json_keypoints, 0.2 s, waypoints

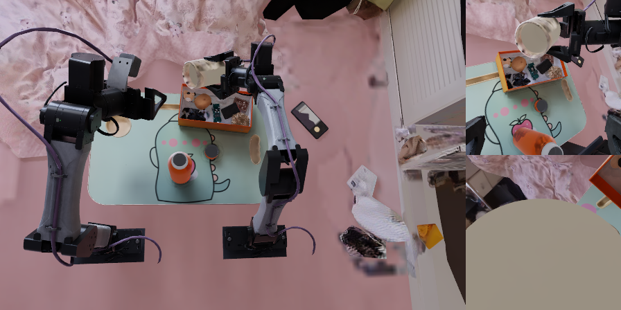R 483 -69 220, 34 81 -48, -76 -7 -65, 78. L 334 89 389, 45 -58 -68, -35 -82 46, 88. Camera 8 -3 1164, 23 -13 -96, -3 -99 13
{"right": {"points": [442.5, -165.6, 278.4, 520.4, -65.4, 252.3, 446.6, -72.3, 188.6]}, "left": {"points": [279.6, 158.6, 470.0, 315.3, 45.0, 413.7, 352.9, 133.5, 363.5]}}

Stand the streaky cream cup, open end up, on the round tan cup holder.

{"right": {"points": [404.0, -111.1, 320.0, 436.0, 5.1, 293.7, 387.3, -1.9, 265.2]}, "left": {"points": [279.6, 158.6, 470.7, 315.0, 44.6, 414.5, 352.9, 134.0, 363.8]}}
